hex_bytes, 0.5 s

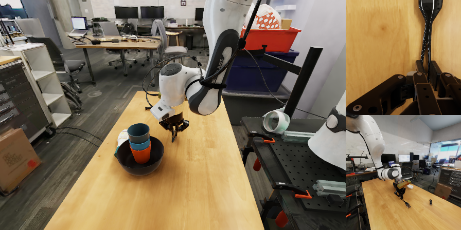R 8 492 617, 4 96 27, 99 0 -16, 13. Camera 507, 0 54 84, 100 0 0

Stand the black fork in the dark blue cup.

90E7D02907FF769809FFA
